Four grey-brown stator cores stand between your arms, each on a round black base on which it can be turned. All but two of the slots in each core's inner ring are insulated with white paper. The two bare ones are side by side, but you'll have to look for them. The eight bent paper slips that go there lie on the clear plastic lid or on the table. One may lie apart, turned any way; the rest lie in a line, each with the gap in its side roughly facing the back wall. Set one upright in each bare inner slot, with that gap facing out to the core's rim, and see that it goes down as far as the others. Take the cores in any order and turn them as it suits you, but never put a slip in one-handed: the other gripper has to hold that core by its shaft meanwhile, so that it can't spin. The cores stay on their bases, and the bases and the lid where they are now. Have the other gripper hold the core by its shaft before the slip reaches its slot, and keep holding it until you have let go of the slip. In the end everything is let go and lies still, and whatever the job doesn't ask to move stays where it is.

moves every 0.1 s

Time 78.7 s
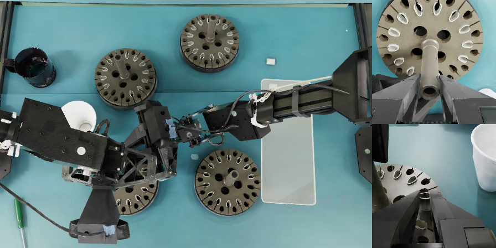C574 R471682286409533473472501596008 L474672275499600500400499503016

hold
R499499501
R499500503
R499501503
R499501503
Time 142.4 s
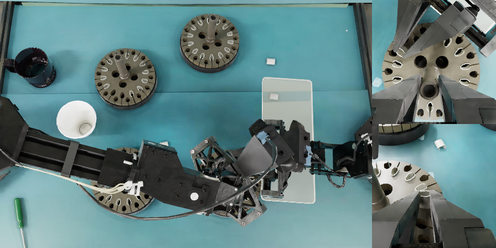C574 R529684286406533508509501600008 L531671275534591524557501418015

R501502501
hold
hold
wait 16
R500500500500500499514
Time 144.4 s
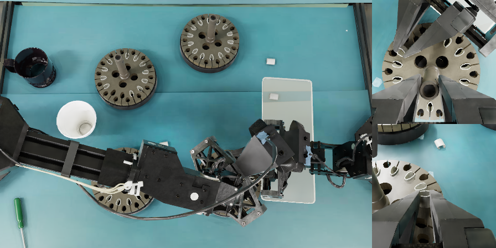C574 R529685286406533508509501600009 L531671275534591524557501418015

R500500500500500499514
R501500500500500500511
hold
hold
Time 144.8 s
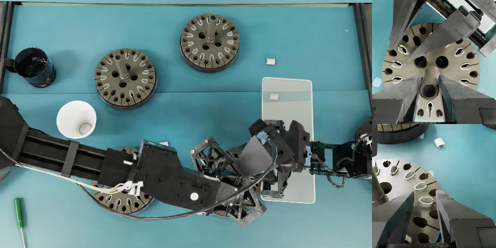C574 R529685286406533508509501600021 L531671275534591524557501418015

hold
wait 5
R499495500
R499491500
R499493500500499496480
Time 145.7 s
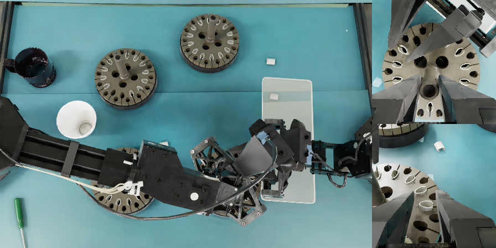C574 R529683286406533508509501600015 L531671275534591524557501418015

R500497501500499491480
R499500500500499488492
R498499502499500488500
R495499501499500493500
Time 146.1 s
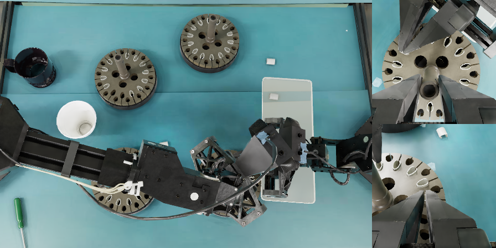C574 R530683285411546507508501600000 L531671275534591524557501418015

R494500501
R494499501
R494498501
R494498501
R494498501
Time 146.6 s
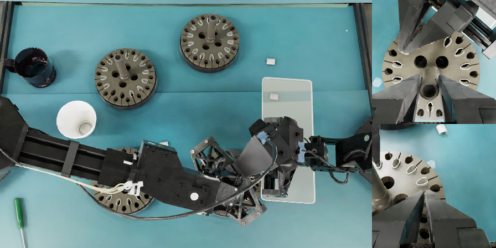C574 R530683285412547506508501600000 L531671275534591524557501418015

R494498501
R495499502
R497501501
hold
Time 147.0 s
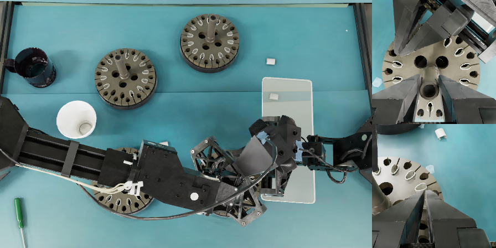C574 R529683286412547507508501600000 L531671275534591524557501418015

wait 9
R500501500
R500501501
R500503500
R500503500
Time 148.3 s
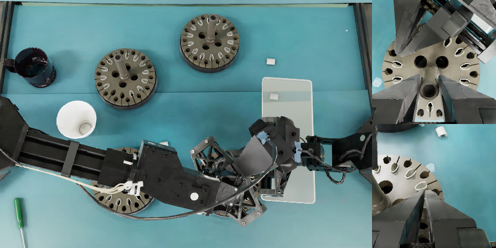C574 R528684286412547507508501600000 L531671275534591524557501418015

R500502500
R501503500
R501503500
R501504500
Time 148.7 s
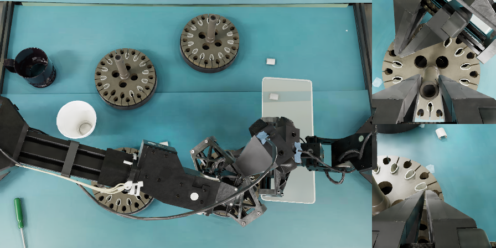C574 R528684286411546507508500600000 L531671275534591524557501418015

R501504500
R502504500
R502504500
R502504500
R503504500
R502504500
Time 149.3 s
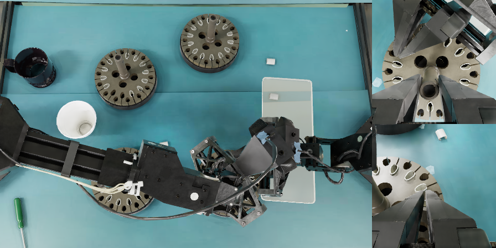C574 R528684286411545507508500600000 L531671275534591524557501418015

R502504500
R503504499
R502502500
R502501500
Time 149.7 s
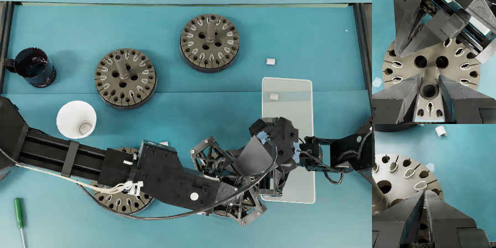C574 R528685286412546507508501600000 L531671275534591524557501418015

hold
R501496500
R502493500
R502491500500500500521
R503491500501500501521
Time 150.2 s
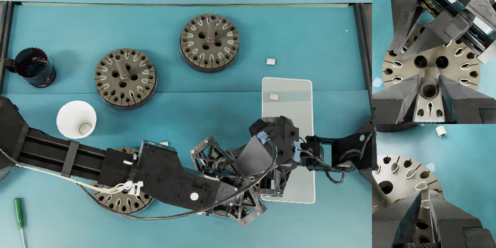C574 R528684286412547507508501600013 L531671275534591524557501418015

R503494500501500501515
R502496499
R502497499
R501496498
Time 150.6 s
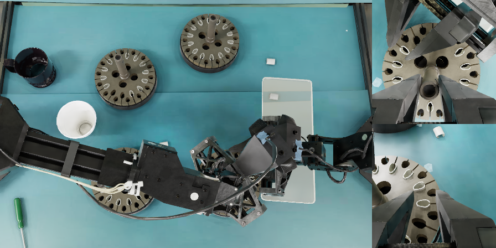C574 R529683286412547508509501600021 L531671275534591524557501418015

R501496498
R501498498
R501499498
hold
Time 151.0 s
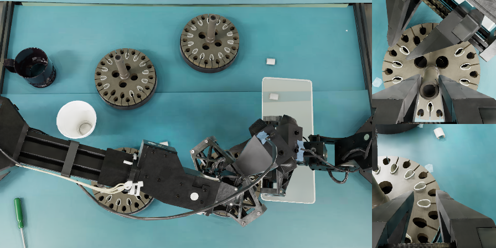C574 R529683286412547507509501600021 L531671275534591524557501418015

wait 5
R510495503499499495500
R521490506498497490500
R529490518498499485500
R530493529499502482500
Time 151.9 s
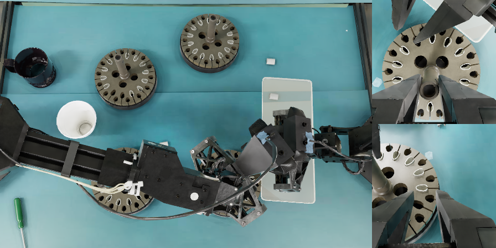C574 R536679288418557503505502600021 L531671275534591524557501418015

R525496528500504485500
R522499530501505484500 L500499500500494499490
R521501533501505481500 L499500501500488500490
R513499527500505486500 L500500500500490500490
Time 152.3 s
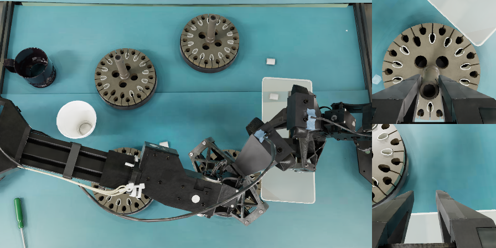C574 R546679298432573507510499599021 L530671276532591527563500422015

R508498528499506486500 L500500500500489500490
R508499531499506484500 L499500500500486500490
R509500536499507480500 L499500500500483500490
R509502536498506479500 L499499500500483500490
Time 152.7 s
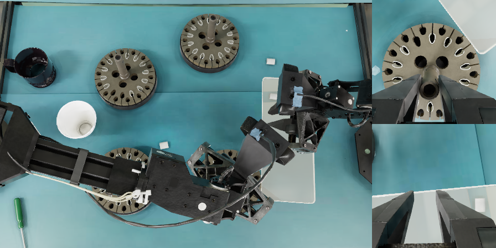C574 R550680307450586510515497599021 L530671276527591532576500434015

R507504532497505478500 L499500500500483500490
R506505531497505478500 L499499500500483500490
R504505528497503478500 L499500500501489500490
R504506526496503478500 L500499500500495500490
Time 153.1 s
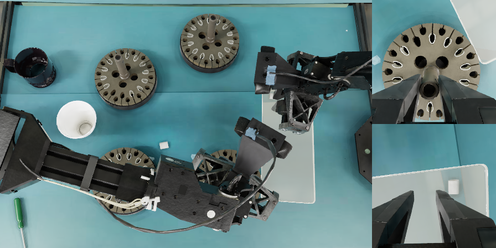C574 R554682315475597508517497598021 L530671276522591536585500448015

R504507523495502479500
R503507521495501480500
R501504515496501486500
R500504513497501487500
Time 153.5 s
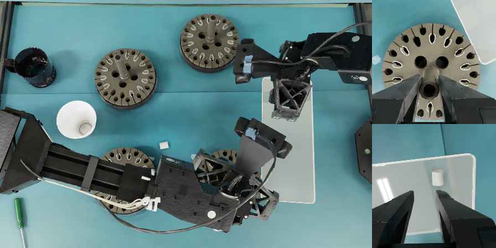C574 R556685320497600502516498599021 L530671276522591536586501448015

R500504512497500487500
R500504512497500487500
R499504511497501490500
R499505510498501492500
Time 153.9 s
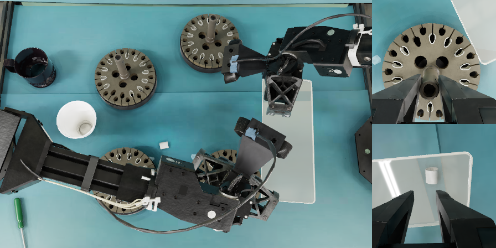C574 R557687322511599499515500599021 L530671276522591536586501448015

R499505509498501494500
R499504508498501495500
R499501507499502497500
R499499507
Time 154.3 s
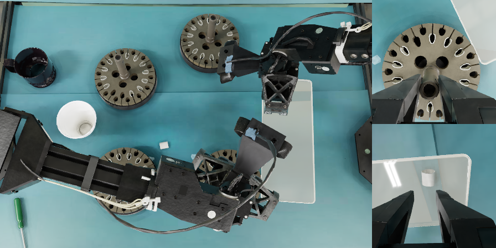C574 R557689323517599497515501599021 L530671276522591536586501448015

R497498506
R498498506
R498499505
R497498505
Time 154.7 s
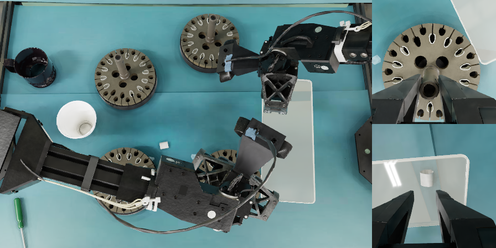C574 R557689324517599497515501599021 L530671276522591536586501448015

R498499504
R499499503
hold
hold
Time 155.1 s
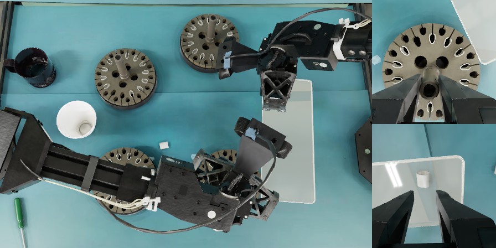C574 R556688325517599497516500599021 L530671276522591536586501448015

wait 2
R500507499
R500513498500499500500
R500515498
R503514497
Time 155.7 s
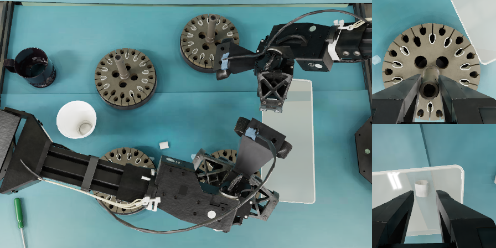C574 R555691325516599497516500599021 L530671276522591536586501448015

R504511496
R505510495
R505510496
R505512496
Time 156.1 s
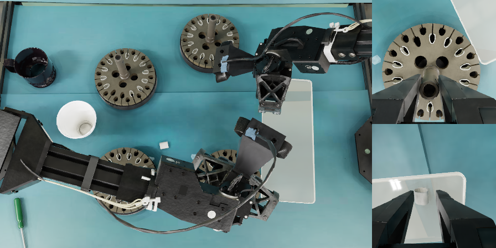C574 R555694325516599497516500599021 L530671276522591536586501448015

R505512496
R505509495
R505505495
R505503495
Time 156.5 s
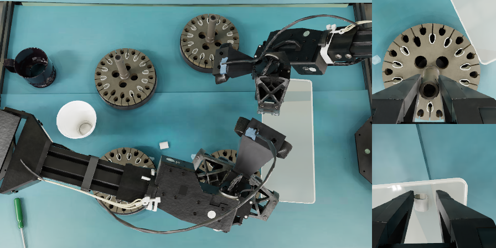C574 R555696325516599497516500599021 L530671276522591536586501448015

R505503495
R505503496
R504503496
R504502497
R503502497
R504502497
R504502496
R504502497
R503502497500499499479
R503502497500499499479
R504502498500499499491
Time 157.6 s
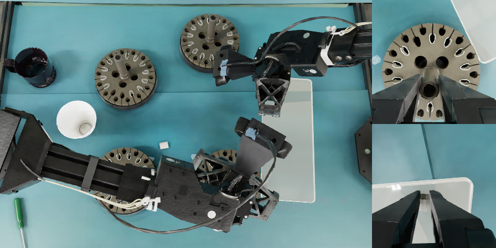C574 R555696324516599497515500599008 L530671276522591536586501448015

R504502498499500499493
R503502498499500500493
R504502498499500499493
R504502499
R504502499
R504502499
R504502499
R504502498
R504502499
R504502499
R504502499
R504502499
R504502499
R504502499
R504502499
R504502499
R504502499
R504502499
R503499498501501505493
R502497497503502510493
R499492495504504516493
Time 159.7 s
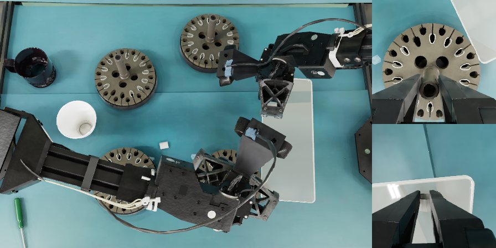C574 R555696324509600499516499599008 L530671276522591536586501448015

R497489493505504520493
R494486492506504522493
R492484490506503523493
R489484487506502523493
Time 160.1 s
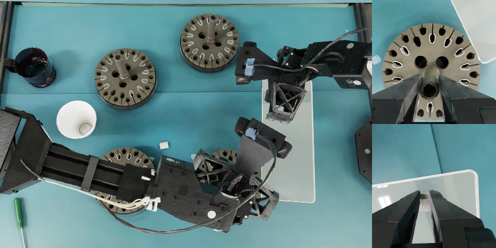C574 R553692321483598507521497598008 L530671276522591536586501448015

R488484483506501523493
R486484480506499523493
R485483478505498523493
R484483476504497523493
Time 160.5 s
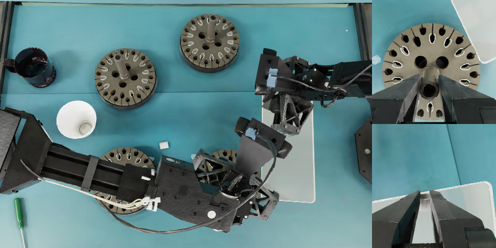C574 R549687315457589513522496597008 L530671276522591536586501448015

R483483475504497523493
R482484473503496523493
R482484471503495523493
R481484469502495523493
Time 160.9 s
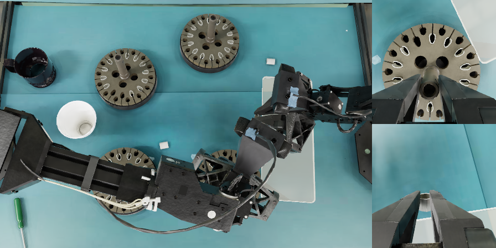C574 R542681306434574514519498598008 L530671276522591536586501448015

R480484467501494523493
R479486466501494523493
R480490466501495522493
R487494477500497515493
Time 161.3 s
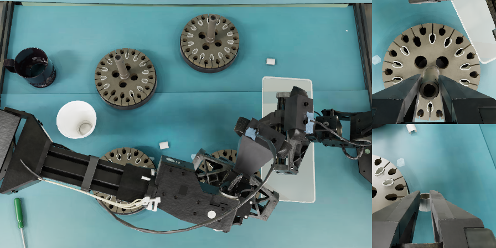C574 R535676295416553510512501599008 L530671276522591536586501448015

R489498480500498513493
R490500483501499513493
R490500480501498513493
R494501485501498509493
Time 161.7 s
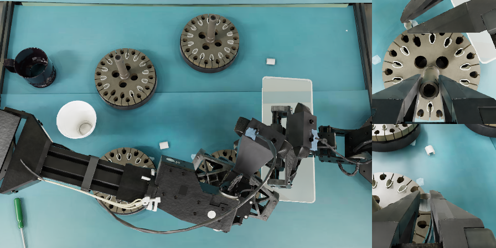C574 R530675289408539509510502599008 L530671276522591536586501448015

R496504490501499506493
R498507492501499504493
R498508492501499503493
R498506493501499503493
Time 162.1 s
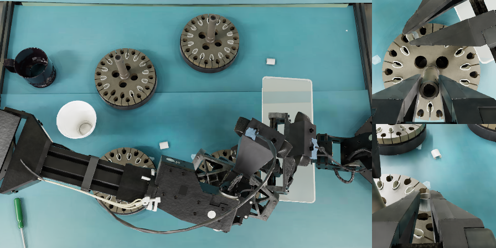C574 R529677287407535509510501600008 L530671276522591536586501448015

R498506495
R499506497
R499508498
R499505497
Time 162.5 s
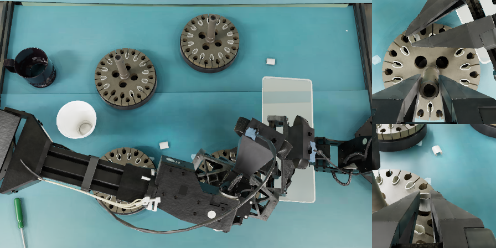C574 R529680287406534509510501600008 L530671276522591536586501448015

R499502497
R499499497
R499499497
R499499497
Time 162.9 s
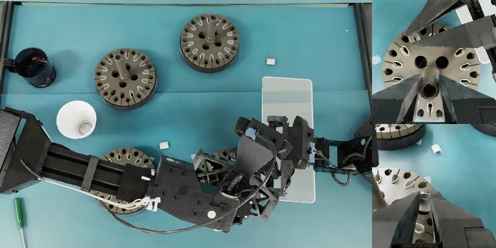C574 R529680287406534509510501599008 L530671276522591536586501448015

R499499497
R499499498
hold
hold
